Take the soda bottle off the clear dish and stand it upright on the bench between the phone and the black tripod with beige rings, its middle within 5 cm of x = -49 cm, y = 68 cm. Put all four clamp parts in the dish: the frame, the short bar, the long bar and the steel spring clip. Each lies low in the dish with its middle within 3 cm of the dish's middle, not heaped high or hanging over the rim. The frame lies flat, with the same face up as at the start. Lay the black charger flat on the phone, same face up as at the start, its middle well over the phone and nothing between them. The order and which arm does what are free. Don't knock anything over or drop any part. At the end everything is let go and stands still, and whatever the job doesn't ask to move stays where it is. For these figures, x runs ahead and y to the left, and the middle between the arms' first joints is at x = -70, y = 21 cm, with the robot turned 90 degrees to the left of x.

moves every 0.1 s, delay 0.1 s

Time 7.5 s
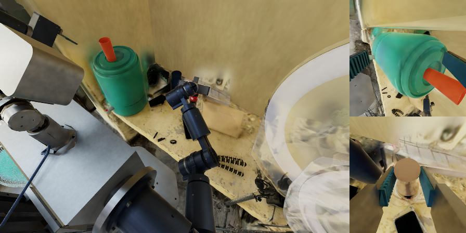C557 R533673413521568570596500471030e532641294 L379618413532582547549443566092e304552329

R500500500500500500471
R500500500500500500472
R500500500500500500472
R499494500
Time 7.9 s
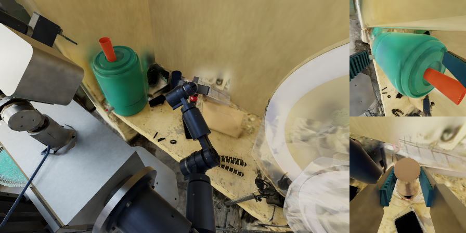C557 R533673413521568570596499471029e533640295 L379618413532582547549443566092e304552329

R499488499
R499486499
R499486499
R499486499
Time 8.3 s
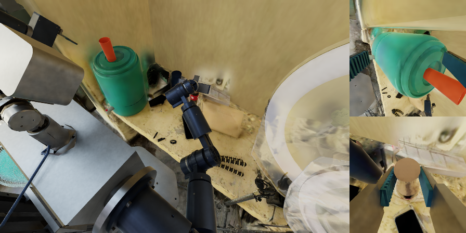C557 R533670413522569569596499471029e533639295 L379618413532582547549443566092e304552329

R499486499
R499491500
R499497500
hold
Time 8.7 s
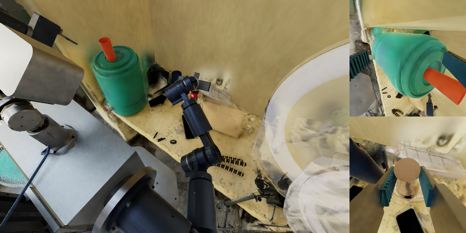C557 R533665412522569569596499471029e534637296 L379618413532582547549443566092e304552329

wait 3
R498500497e500502499
R494500488499501499490e498509496
R491500477499502498490e495517493
R490498467499504498490e493524489
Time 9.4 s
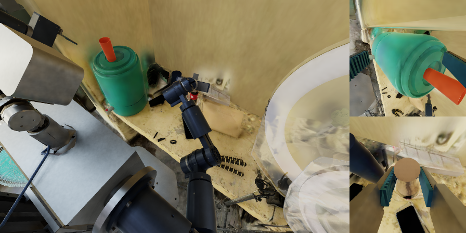C557 R531665409523569569595498470029e533640295 L379618413532582547549443566092e304552329

R494497458499506498490e490527487
R499494452500508499490e489528485
R504494449501511501490e489527484
R507493453502511502490e490523485
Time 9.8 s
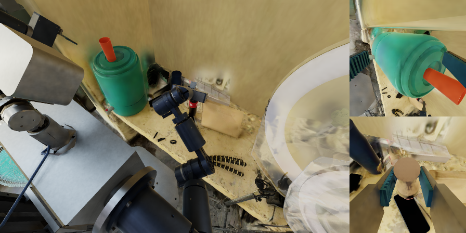C557 R530663390531569566592496461029e529650289 L379618413532582547549443566092e304552329

R508495461501509503490e491517488
R506499475500506502490e494510492
R502500490e498504497
R500500498
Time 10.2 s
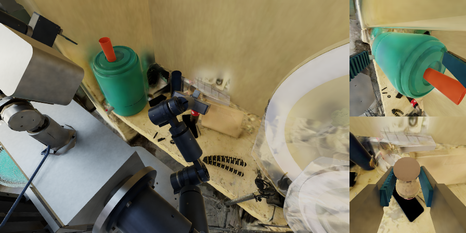C557 R532661377536569563587499450030e526656285 L379618413532582547549443566092e304552329

hold
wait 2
R505502495e501505496
R518506481501500501490e502517485
R534511462501502501490e503529472
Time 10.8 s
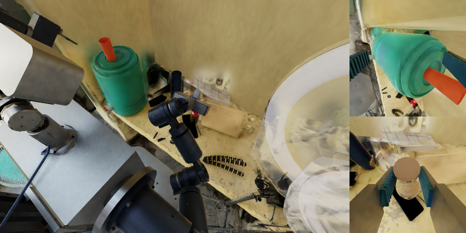C557 R534661375536568564587500451030e526659283 L379618413532582547549443566092e304552329

R548516445500504501490e502535462
R552518437500506500490e501534458
R546516440500507500490e499527461
R530511458499505500490e499516475
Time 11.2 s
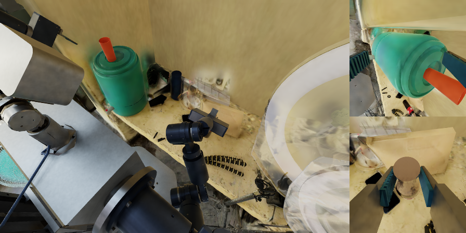C557 R553667352539568561584500446030e527671269 L379618413532582547549443566092e304552329

R512505483e499506490
R502501497
hold
hold
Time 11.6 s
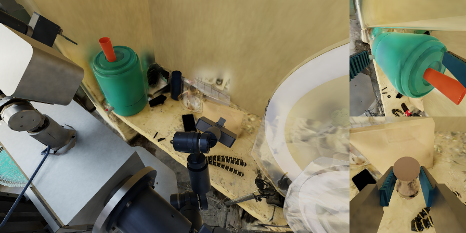C557 R559669345541569559582500443030e527675263 L379618413532582547549443566092e304552329

hold
R500505500
R501510500
R500507500e514502492
R500506500e517501493
R501508500
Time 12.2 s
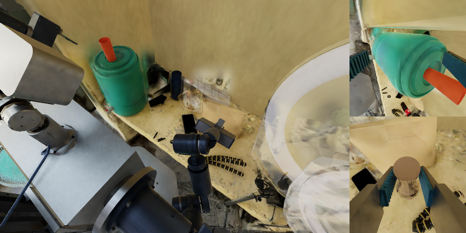C557 R559672345541569560582500443030e529676261 L379618413532582547549443566092e304552329

R501508500
R500507500
R500507500
R500505500e507501495
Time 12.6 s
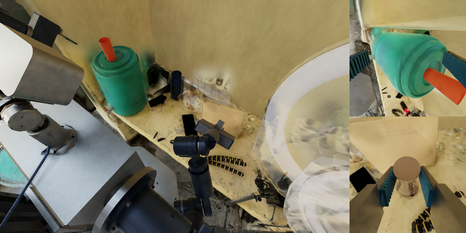C557 R559675345541569560582500443030e531677258 L379618413532582547549443566092e304552329

R500502500500500500540e507500498
R500500499500500500540
R500501499500500500536
R500501500500500500514
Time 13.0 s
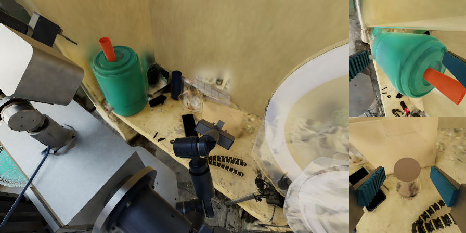C557 R559675345541568560582500443067e532677257 L379618413532582547549443566092e304552329

hold
hold
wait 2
R497496496
R495491493
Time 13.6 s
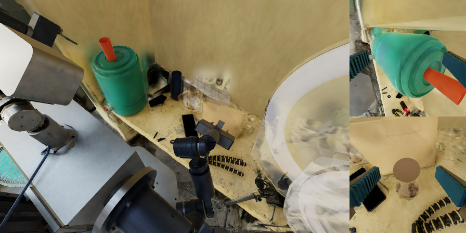C557 R559675345542568560582500443075e532677257 L379618413532582547549443566092e304552329

R494490492
R494491492
R497495495
hold
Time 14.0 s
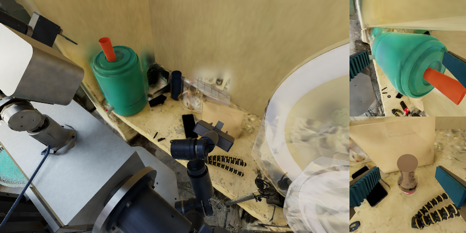C557 R557671342541568560582500443075e531676259 L379618413532582547549443566092e304552329

hold
hold
R493508496499499504500e504501496
R477526483497498513500e512505484
R465539470494497519500e517507475
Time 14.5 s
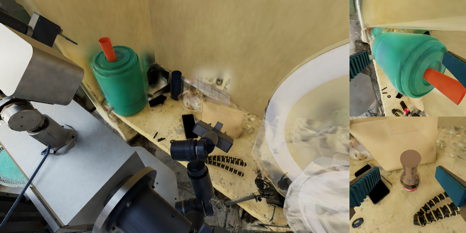C557 R554674340537571561583505444075e532677257 L379618413532582547549443566092e304552329

R471532472494497515500e514505478
R488514487497499506500e507502490
R498503497
hold
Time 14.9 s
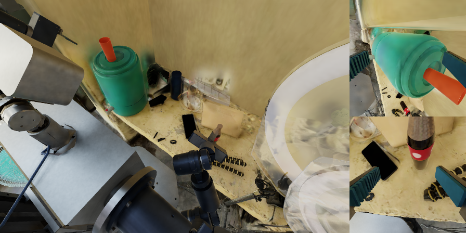C557 R544683332523579557583516446075e537678251 L379618413532582547549443566092e304552329

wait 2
R492501506499498500500e501498505
R471506520498493501500e503494514
R447515533496487502500e506488524
R430525537492484502500e508482532
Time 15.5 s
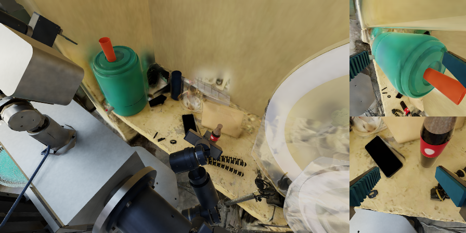C557 R536686337518581556586515451075e538676255 L379618413532582547549443566092e304552329

R426535530489485501500e507477538
R434543518487488500500e506475537
R450548506485493498500e504474535
R469545499486497496500e502475530
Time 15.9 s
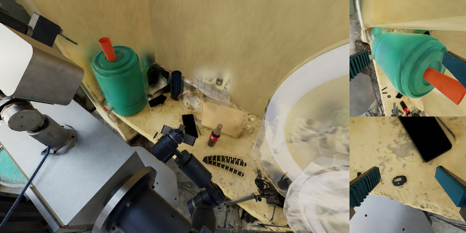C557 R507703347508590543593509465075e541668268 L379618413532582547549443566092e304552329

R486536497489500496500e502480522
R496521497494501498500e501488513
R499507499e501495505
hold
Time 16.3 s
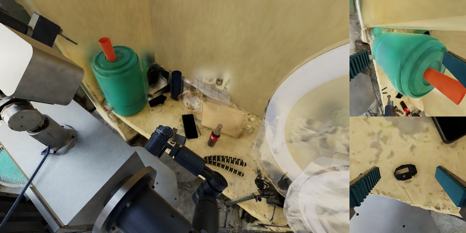C557 R501715346512595530594500465075e541661277 L379618413532582547549443566092e304552329

hold
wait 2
R500505501500501500500e498501500
R499514503500502500500e496503499
R499515503e496503499
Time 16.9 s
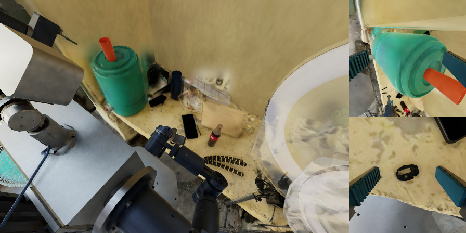C557 R501717346511594531593500464075e541660277 L379618413532582547549443566092e304552329

R500508501e497502499
R500502500
hold
hold
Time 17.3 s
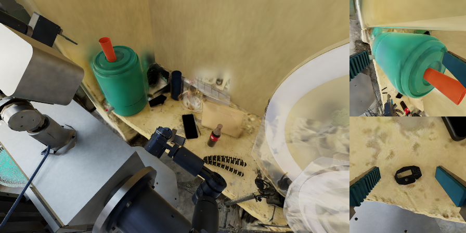C557 R501720347512594531593500464075e541661276 L379618413532582547549443566092e304552329

hold
R500503500500500500495
R501506500500501500495
R500506500500500500490
R500504500500500500490
R500502500500500500490
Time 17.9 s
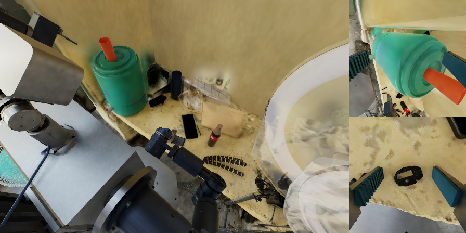C557 R501722347512594531593500463064e540662276 L379618413532582547549443566092e304552329

R500501500500500500490
R500500500500500500490
R500500500500500500490
R500500500500500500490
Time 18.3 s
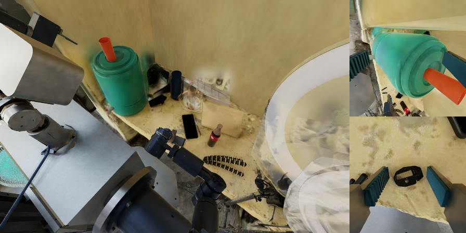C557 R501722347512594531593500463049e540662276 L379618413532582547549443566092e304552329

R500500500500500500490
R500500500500500500490
R500500500500500500490
R500500500500500500490
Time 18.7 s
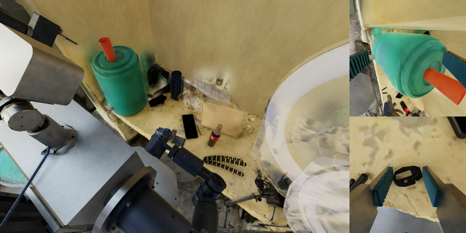C557 R501722347512594531593500463039e540662276 L379618413532582547549443566092e304552329

R500500500500500500495
R500500500500500500495
R500495500500500500495
R500489500500500500505
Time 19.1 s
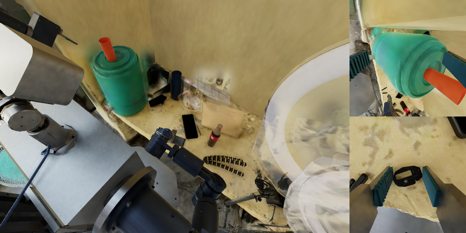C557 R501722347512594531593500463039e540662276 L379618413532582547549443566092e304552329

R500487500
R500487500
R500487500
R500487501
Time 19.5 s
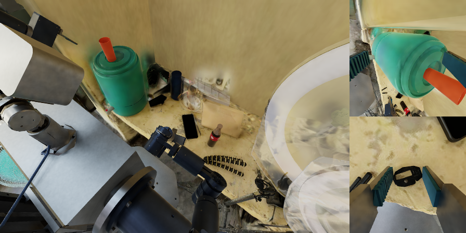C557 R501717346512595530593500463039e541661277 L379618413532582547549443566092e304552329

R500487501
R500486500
R500486500
R500487500
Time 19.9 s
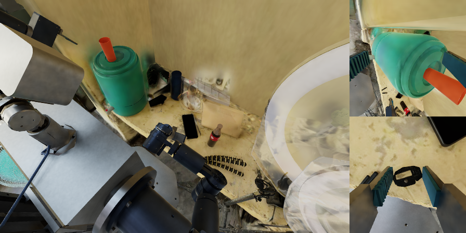C557 R501712347512595530593500463039e541659279 L379618413532582547549443566092e304552329

R500493500
R500498500
hold
hold
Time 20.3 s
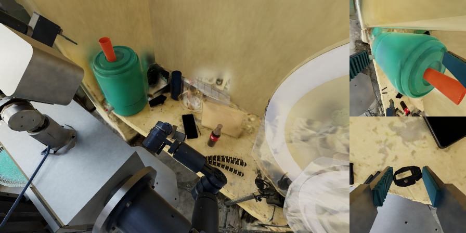C557 R501709347512595530593500463039e541658280 L379618413532582547549443566092e304552329

R501501504501501499500e499498502
R503504513503503498500e499496504
R507508526507505497500e499494506
R513510538511506495500e500492507
R518511547514506493500e499489509
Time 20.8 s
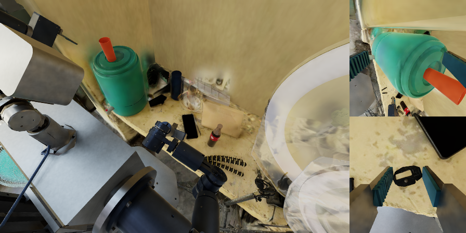C557 R503711354517592536591500458039e540656282 L379618413532582547549443566092e304552329

R522509554517506492500e499487511
R526504558518504491500e498487511
R528499560519501490500e498487511
R528494559519498491500e499487510
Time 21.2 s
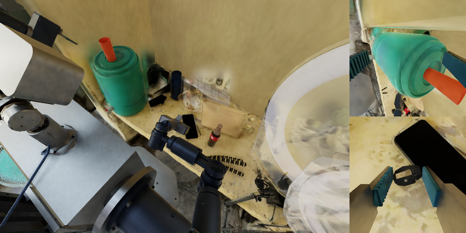C557 R513715378530577556587502451039e540651286 L379618413532582547549443566092e304552329

R527490555518495491500e500487509
R525487549516494491500e499488508
R521486541512494491500e498490507
R516487533509494493500e497492506
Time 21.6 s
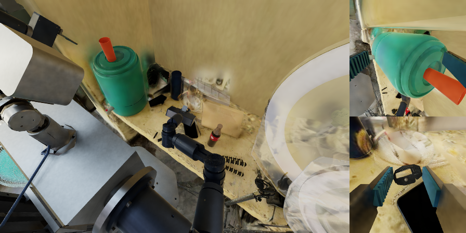C557 R524711400535556575590503457039e539646290 L379618413532582547549443566092e304552329

R511490524507494495500e499494504
R507494513504496496500e500496502
R502497505e499498501
hold
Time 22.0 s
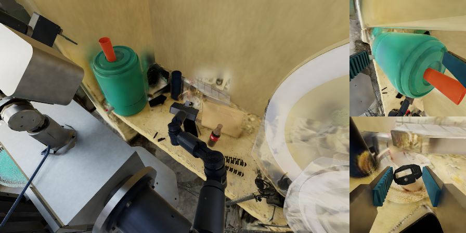C557 R527707409532547582593500463039e538644291 L379618413532582547549443566092e304552329

hold
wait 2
R501505503
R502509506
R502510507
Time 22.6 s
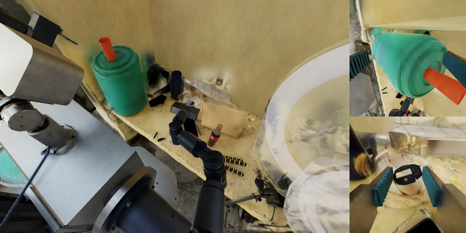C557 R529708410533547582593500463039e537644292 L379618413532582547549443566092e304552329

R502511507
R502511507e481512496
R502510507e479512496
R500507504
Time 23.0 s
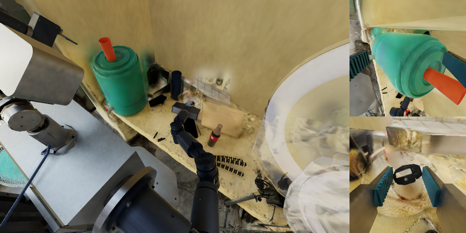C557 R531712413533546582593499463039e531647291 L379618413532582547549443566092e304552329

R499507502
R500509502
R500508501
R499504500500500501514
